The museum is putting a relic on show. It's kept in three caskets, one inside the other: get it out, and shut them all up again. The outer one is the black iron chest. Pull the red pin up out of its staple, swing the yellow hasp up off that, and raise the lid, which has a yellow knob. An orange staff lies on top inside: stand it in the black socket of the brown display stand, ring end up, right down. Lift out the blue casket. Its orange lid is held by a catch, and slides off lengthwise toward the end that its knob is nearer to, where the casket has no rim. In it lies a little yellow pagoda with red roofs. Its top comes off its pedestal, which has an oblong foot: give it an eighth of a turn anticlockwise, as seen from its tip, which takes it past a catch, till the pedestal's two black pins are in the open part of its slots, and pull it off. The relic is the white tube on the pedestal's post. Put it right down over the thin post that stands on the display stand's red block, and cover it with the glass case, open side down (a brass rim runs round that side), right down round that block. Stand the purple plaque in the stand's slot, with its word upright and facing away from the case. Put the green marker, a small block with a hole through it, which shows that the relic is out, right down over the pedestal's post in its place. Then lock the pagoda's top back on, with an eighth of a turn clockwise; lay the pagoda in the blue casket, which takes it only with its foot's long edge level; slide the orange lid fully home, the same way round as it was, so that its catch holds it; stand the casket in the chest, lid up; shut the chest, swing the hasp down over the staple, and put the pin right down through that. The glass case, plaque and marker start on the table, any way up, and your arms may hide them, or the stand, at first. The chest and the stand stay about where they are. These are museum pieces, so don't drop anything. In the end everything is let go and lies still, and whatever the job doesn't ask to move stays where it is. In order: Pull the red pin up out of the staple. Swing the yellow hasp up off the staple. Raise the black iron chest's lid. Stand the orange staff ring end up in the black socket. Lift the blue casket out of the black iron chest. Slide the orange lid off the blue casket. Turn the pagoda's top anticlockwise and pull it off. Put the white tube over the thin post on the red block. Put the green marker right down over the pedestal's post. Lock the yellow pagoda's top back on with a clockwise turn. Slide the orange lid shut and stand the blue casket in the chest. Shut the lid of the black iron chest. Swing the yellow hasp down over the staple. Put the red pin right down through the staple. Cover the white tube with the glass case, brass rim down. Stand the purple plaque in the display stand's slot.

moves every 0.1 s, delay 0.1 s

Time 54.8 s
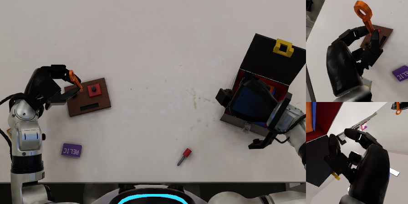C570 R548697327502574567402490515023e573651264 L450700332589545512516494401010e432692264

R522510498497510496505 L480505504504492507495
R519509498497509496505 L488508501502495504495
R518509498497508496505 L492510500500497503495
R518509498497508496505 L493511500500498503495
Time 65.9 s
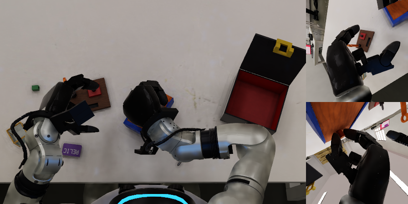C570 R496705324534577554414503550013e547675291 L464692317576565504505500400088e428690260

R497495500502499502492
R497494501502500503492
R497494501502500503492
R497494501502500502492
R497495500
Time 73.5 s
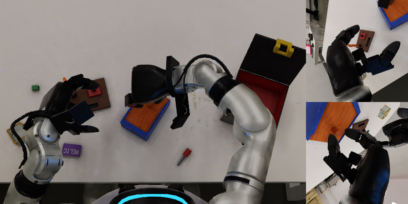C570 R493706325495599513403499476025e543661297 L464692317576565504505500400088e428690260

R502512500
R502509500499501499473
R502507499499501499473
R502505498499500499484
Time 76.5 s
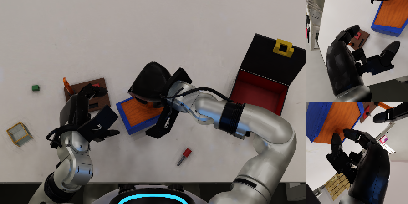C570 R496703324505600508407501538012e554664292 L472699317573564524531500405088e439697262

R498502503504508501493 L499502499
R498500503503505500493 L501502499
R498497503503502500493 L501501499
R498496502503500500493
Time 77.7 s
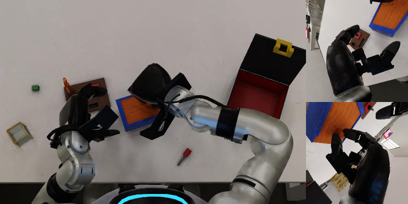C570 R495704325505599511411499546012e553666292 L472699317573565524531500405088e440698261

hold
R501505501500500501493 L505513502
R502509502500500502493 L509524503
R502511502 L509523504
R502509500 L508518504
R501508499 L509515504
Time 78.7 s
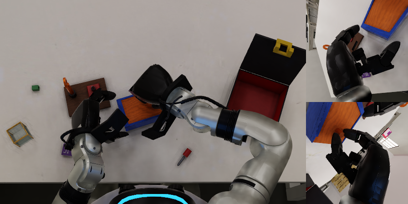C570 R495707326503599512411497546012e553668291 L476711319572565525532501405088e446702255

R501504498 L509505500
R501503498 L510505500
R501503498 L510505500
R501503498 L510505501
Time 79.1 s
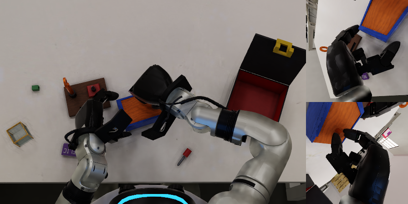C570 R495708326503599512411497546012e553668291 L478713319572565525532501405088e448702254

R501503499 L508503501
R501502499 L505501500500501499470
L504499499500501498470
L504498499500501498479
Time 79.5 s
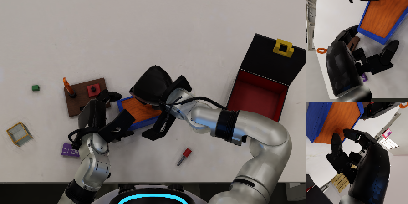C570 R495708326503599512411497546012e553668291 L479715319571566524532500405080e449702255

L504498499500501499489
L503499499500501499489
L503499499500501499489
L503498499
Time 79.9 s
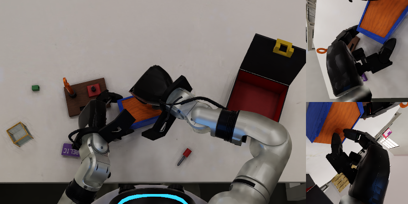C570 R495708326503599512411497546012e553668291 L479715319571566524532500405075e449702255

L503498499
L503499500
L502499500
L502499500
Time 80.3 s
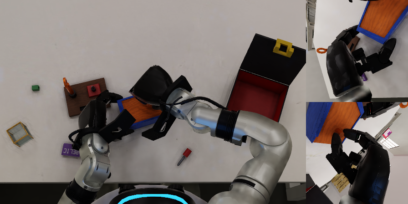C570 R495708326503599512411497546012e553668291 L479715319571566524532500405075e449702255

L502499500
L502499500
L502499500
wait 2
R503500501
R507500502
R513500504
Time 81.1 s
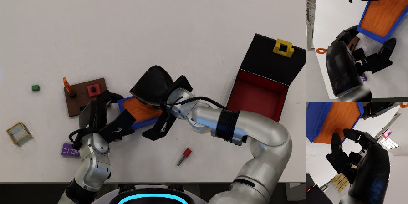C570 R496708325503599512411497545012e553668291 L479715319572565524532500405075e449702255

R518500506
R527500510 L498500501
R535500513500503499493 L496501501
R538500514 L496501500
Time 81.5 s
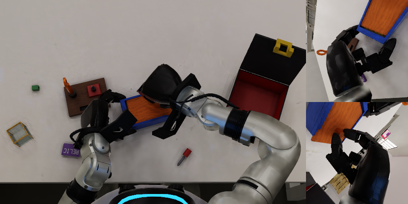C570 R502708327503599512410497544012e557666289 L481714319573564523530500405075e449702255

R538500513 L496501500
R534499512 L497501500
R530499511 L497502500
R525498510 L497502500
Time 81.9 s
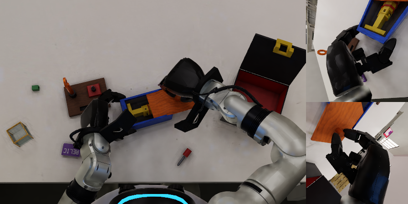C570 R514709331503599512410498544012e561663285 L481714319573564523530500405075e449702255

R518498508 L497502500
R519497510501504499493 L498502500
R521497511501505499493 L498502500
R524497512501506498493 L497502500
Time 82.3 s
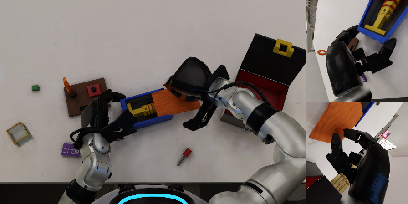C570 R517709331500599511409496540012e562663285 L481714319573564523530500405075e449702255

R525497513501507497493 L497502500
R526496513502507497493 L497503500
R516495509502503499493 L499502500
R509495507
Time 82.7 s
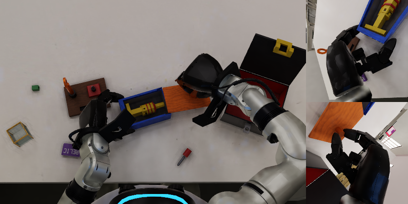C570 R524710333503599510411499546011e563662284 L480714319572565524532500405075e449702255

R508495507
R506494507 L502499500
R503494506
R503494506
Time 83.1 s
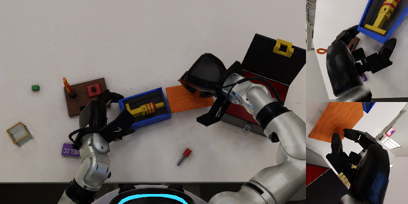C570 R526710334503599510411499545011e563662284 L480715319572565524532500405075e449702255

R502494506
R502494505
R501494505
R501496504
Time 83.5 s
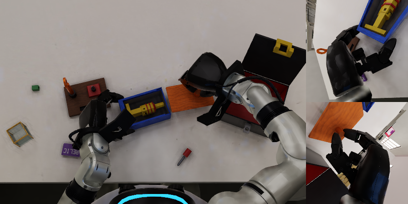C570 R526709334503599510411498545011e563662284 L480715319572565524532500405075e449702255

R501497503
R501498502
hold
hold
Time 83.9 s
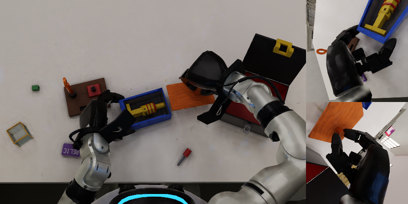C570 R526709335503599511411498545011e563661284 L480715319572565523531500405075e449702255

hold
hold
R501510501501500496494 L500500500501500500523
R503521502501500492494 L499500500501500500523
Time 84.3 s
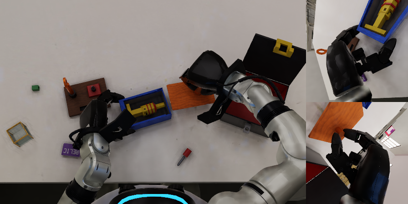C570 R526709335503599512411498546011e563662284 L480715319572565523531500405075e449702255

R504520502501500492494 L499500500501500500515
R504518499500500495494 L494496497499499500511
R503515498 L490490496499499500508
R501512498 L491490496499499500507
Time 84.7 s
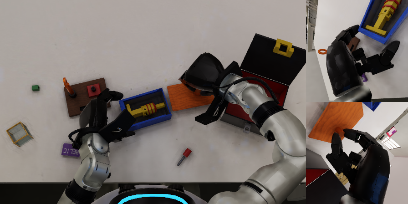C570 R526713336509599513411501546011e562663285 L479713319573565524531501405086e448702255

R502509498 L492490498500499500506
R501506498 L492491498500499500505
R501506497 L491490499500500500505
R500505496 L492491499500500500505
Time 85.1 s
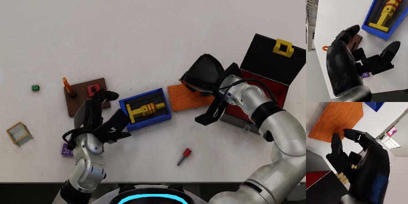C570 R527714336509599514411501546011e561664285 L477710318573564523531499405087e446702256

R500505497 L493492499501499501505
R500504498 L494493499500499500505
R500502498 L493493499
R501502499 L494494500
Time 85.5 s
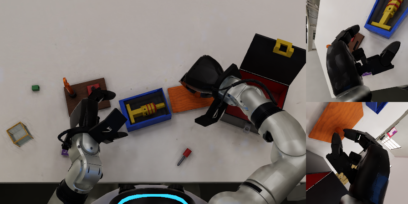C570 R527715336510599513411502546011e561664285 L476707317573564523530499405088e445701256

L495497500
L497499500
L497499500
L497499500
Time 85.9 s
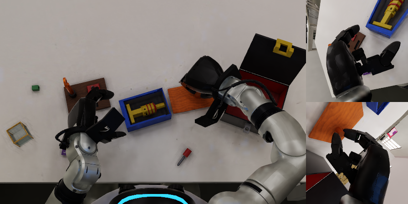C570 R527716336510599513411503546011e561664285 L475706317573564523531499405088e444701257

L497500500
L498500501
hold
hold
hold
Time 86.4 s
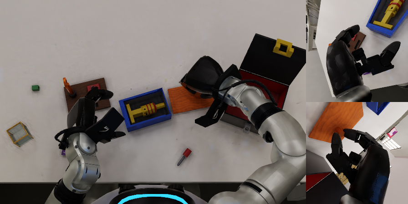C570 R527716336510599513411503546011e561664285 L474706317573564523531500405088e443700257

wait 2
R499500500500500500520 L500486504500504499495
R500500500500500499520 L501472509500509497495
R500500500500500499513 L501467509500511496500
R498486498500500500509 L503467507498515493490
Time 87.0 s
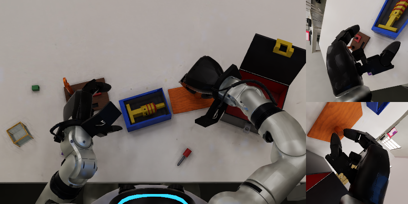C570 R527716336510599513411503546016e562664285 L473700320574564522527502404088e441698263

R496471496500500500507 L503466506497517493490
R487466486502504494505 L500467507498519493483
R478467479504508489500 L498471505498520492487
R469473477506512489500 L495476503499521492482
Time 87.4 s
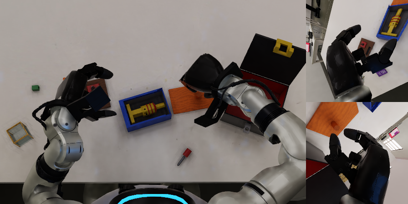C570 R526709333517598513413509548019e563661284 L473688324580559507509501400075e436692271

R466474481508515490500 L493478502501521492487
R466478486509519495500 L490484499503521493485
R466480488509520499500 L488487497504521493489
R469487491506521505500 L486496493505521494493
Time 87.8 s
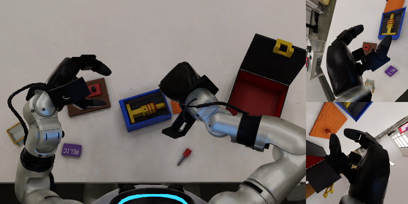C570 R514702325530594514424514563019e560662287 L469682325583554490486502401058e433689272

R472490493505521509500 L485503491505521494500
R476495495502520512496 L491502493504514495500
R477498496501518513500 L496497496503507495500
R478501498499517514500 L500494497502503496500
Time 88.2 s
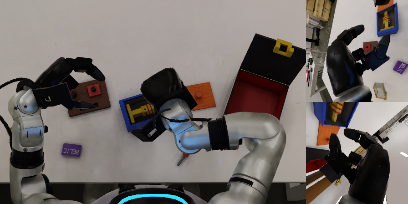C570 R503700322523597510439507579019e548666294 L465684323582553477469507405054e432689270

R479502499499517515500 L501494498501503496500
R482506501498514515500 L502495498500503497500
R485509502498511513500e488527492 L502495498500502497500
R488508504498509512500e492528489 L501495499501501497500
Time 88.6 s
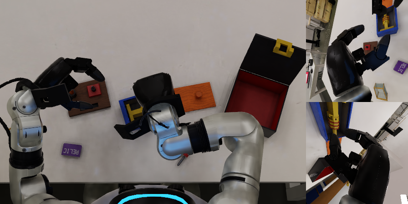C570 R495702320508600502454502589019e540671296 L465683322582552476467508406054e432689269

R492500506501505507500 L501496500
R493499505501503506500 L501497500
R492500502501502505500
R491503501500502506500
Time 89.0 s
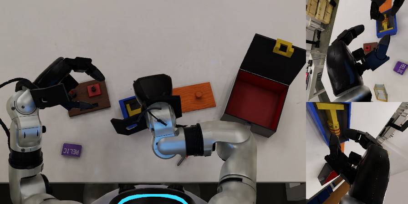C570 R493705321499600499461501592019e538678293 L465682322583550476467509406054e432689269

R492503501500502506500e494517490
R492504501499502506500e493519488
R492501503501503506500
R494497503502502504500
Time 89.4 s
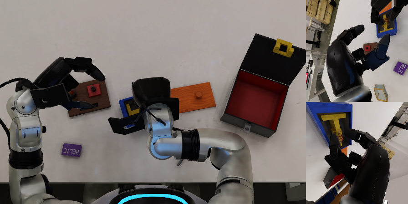C570 R490707321492600495465501594019e536683290 L465682322583550476467510406054e432689269

R496497501
R498497500
R497498500
R497498500
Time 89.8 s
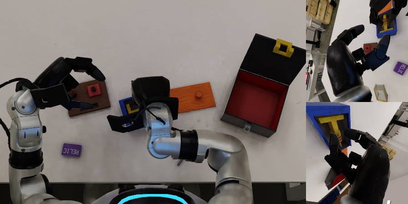C570 R489707322490599496466500594019e535684289 L465682322583550476467510406054e432689269

R498498500
hold
hold
hold
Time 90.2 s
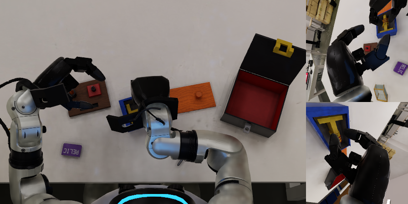C570 R489706322489599497466499594019e535685289 L465682322583550476467510406054e432689269

hold
R498506499
R497511500500499499500
R497511501
R499511502
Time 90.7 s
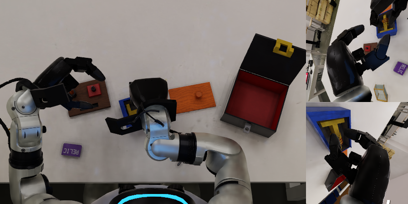C570 R488708321489599498465498594019e534686287 L465682322583550476467510406054e432689269

R500510501
R500510500
R500509500e497509492
R499510500e497509491
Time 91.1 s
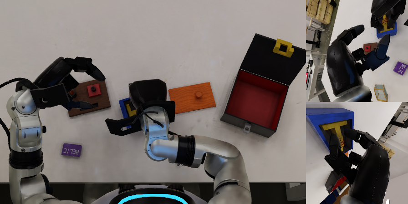C570 R488712321490599498465499594019e533688286 L465682322583550476467510406054e432689269

R500509501
R500505502
R500503501500500499483
R500502500499500499483
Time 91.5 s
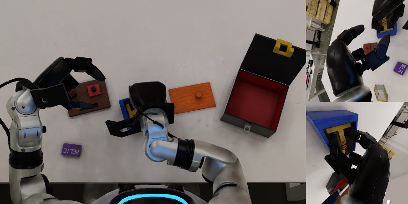C570 R487714322490599497465499594016e533690283 L465682322583550476467510406054e432689269

R500501500499500500491
R500501500499500500493
R500501499499500500493
R500501499499500500493
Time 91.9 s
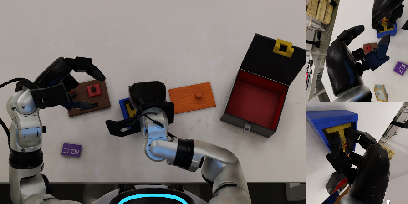C570 R487714322490599497465499594011e533690283 L465682322583550476467510406054e432689269

hold
hold
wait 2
R500494499
R501487499
